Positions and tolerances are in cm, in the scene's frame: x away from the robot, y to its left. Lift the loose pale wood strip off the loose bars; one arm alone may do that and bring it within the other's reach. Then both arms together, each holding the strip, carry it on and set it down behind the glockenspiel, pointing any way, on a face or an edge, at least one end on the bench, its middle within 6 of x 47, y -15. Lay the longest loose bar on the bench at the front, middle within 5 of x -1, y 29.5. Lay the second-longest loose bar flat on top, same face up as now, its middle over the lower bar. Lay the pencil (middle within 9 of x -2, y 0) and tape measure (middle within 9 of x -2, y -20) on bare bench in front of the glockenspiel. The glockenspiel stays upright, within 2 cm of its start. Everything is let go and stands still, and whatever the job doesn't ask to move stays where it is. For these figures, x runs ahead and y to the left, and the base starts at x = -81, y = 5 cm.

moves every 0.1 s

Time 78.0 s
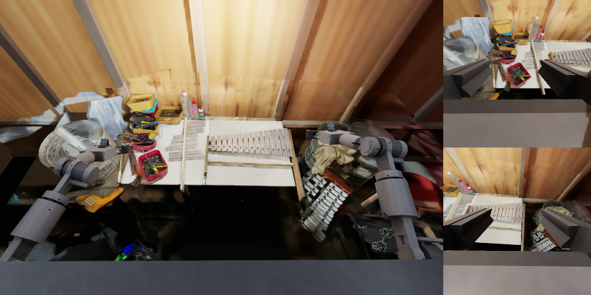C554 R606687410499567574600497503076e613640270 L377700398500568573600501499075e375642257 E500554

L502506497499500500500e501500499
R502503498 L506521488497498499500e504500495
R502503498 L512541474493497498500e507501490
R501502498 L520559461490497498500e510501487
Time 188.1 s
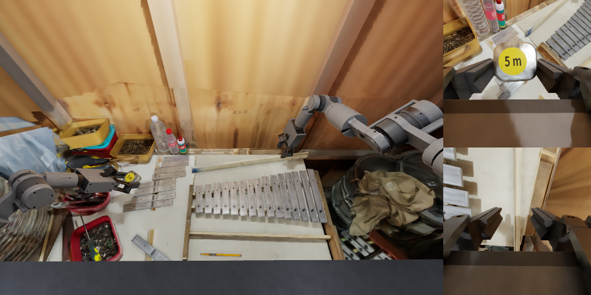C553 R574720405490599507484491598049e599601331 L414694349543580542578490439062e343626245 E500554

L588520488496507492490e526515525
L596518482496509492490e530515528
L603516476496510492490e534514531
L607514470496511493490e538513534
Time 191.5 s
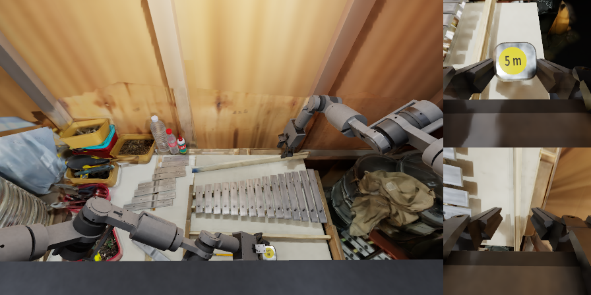C553 R574720405490599507484491598049e599601331 L547731287563577501500501400062e426624290 E500554

L501513499
L501513498
L500513498
L500510498
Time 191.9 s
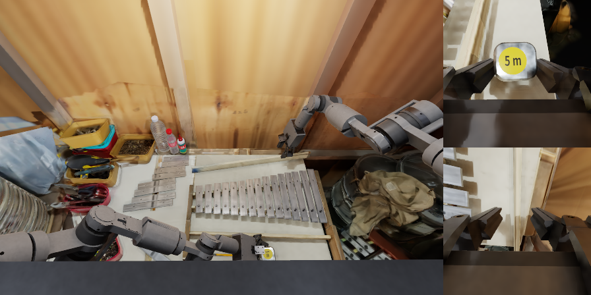C553 R574720405490599507484491598049e599601331 L547737288563577501500501400062e429624286 E500554

L501506499
L500504499
L500503499
L500504499
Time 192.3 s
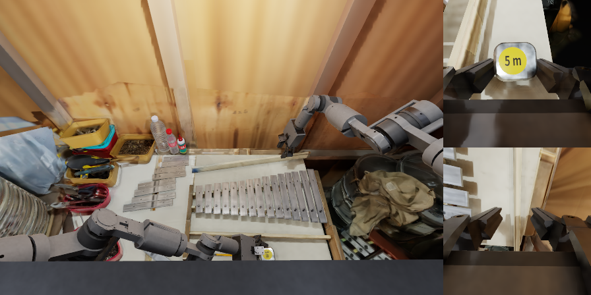C553 R574720405490599507484491598049e599601331 L547739287563577501500501400062e430624284 E500554

L500502499500501500514
L500500499500501500513
L500500501500500500512
L500500500500500500507
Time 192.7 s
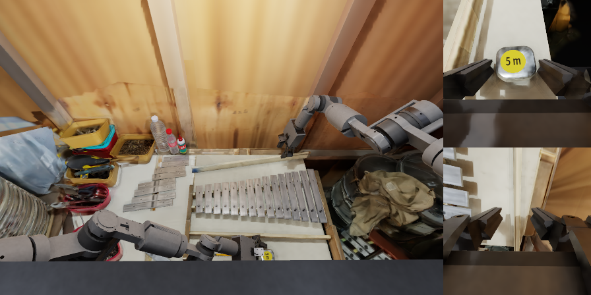C553 R574720405490599507484491598049e600601331 L546740286563577500500500400072e430624283 E500554

hold
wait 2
R500491498 L497489500
R500482495 L493480500
R503475491 L489470503
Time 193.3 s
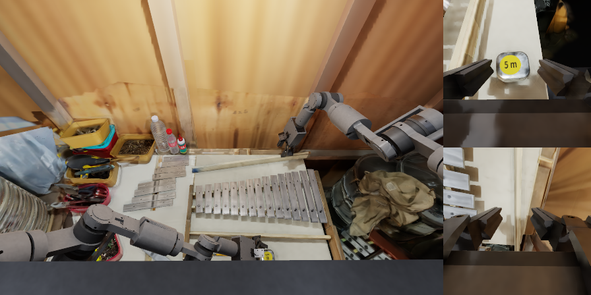C553 R573715403489599507484491598049e605605328 L545733284563577499499500400072e425625288 E500554

R503470490 L486464504
R503468490 L486461504
R502467490 L486461504e479488532
R501481494e506505494 L491474503e488490523
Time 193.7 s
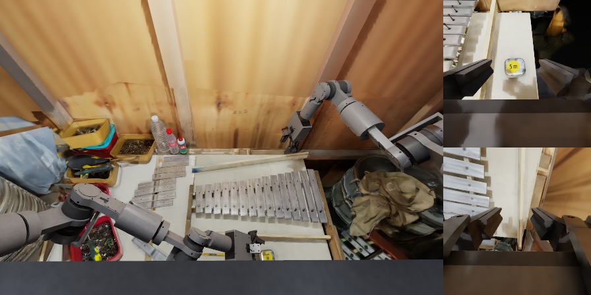C553 R574703399489599507484491598049e614609325 L540719285564577499499500400072e415622299 E500554

R501496499e497503496 L495488503
L497493500
L498493500
L498494501
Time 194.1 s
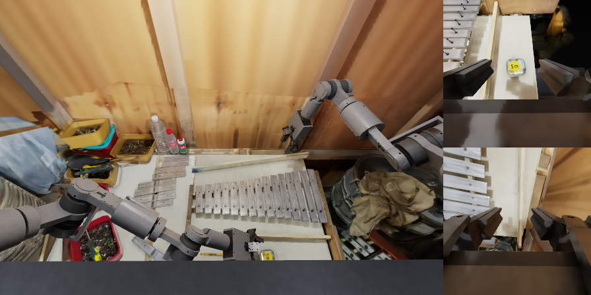C553 R574702399489599507484491598049e614610324 L538715285563577500499500400072e413621302 E500554

L498495500
L498495501
L499496501
L499496500
